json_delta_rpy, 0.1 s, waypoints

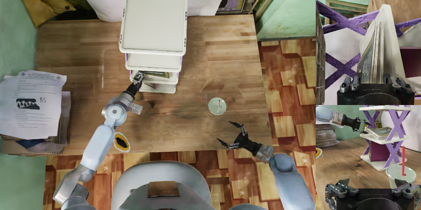R 322 -313 180, 59 74 -33, 78 -62 1, 102. L 630 61 223, 84 -43 -33, -29 15 -95, 47. Camera 183 11 1324, 23 -1 -97, -3 -100 0

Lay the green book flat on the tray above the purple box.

{"right": {"position": {"x": 18.7, "y": -15.0, "z": -25.5}, "rotation": {"roll": 0.7, "pitch": -0.2, "yaw": -4.2}, "grip": 1.00}, "left": {"position": {"x": 0.2, "y": -0.3, "z": -0.7}, "rotation": {"roll": 1.6, "pitch": 3.0, "yaw": 0.1}, "grip": 0.52}}
